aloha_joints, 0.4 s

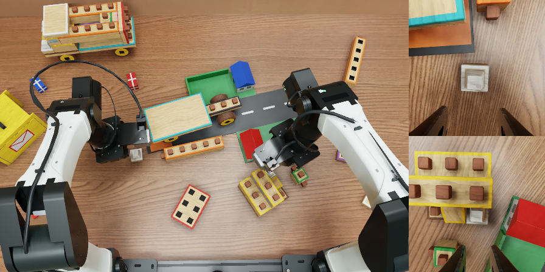R joints 14 96 74 -75 -15 -109, 248 -142 127, -17 22 -96, 85 53 -3, 22. L joints 5 98 64 -56 15 85, 297 229 77, 4 -25 -97, -99 -16 0, 42. Camera 31 40 899, 34 -1 -94, -2 -100 0
[0.085, 1.707, 1.118, -0.972, 0.255, 1.491, 0.44, 0.253, 1.682, 1.285, -1.307, -0.264, -1.897, 0.23]

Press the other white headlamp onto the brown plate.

[0.068, 1.737, 1.073, -0.902, 0.263, 1.493, 0.44, 0.252, 1.682, 1.285, -1.307, -0.264, -1.897, 0.22]
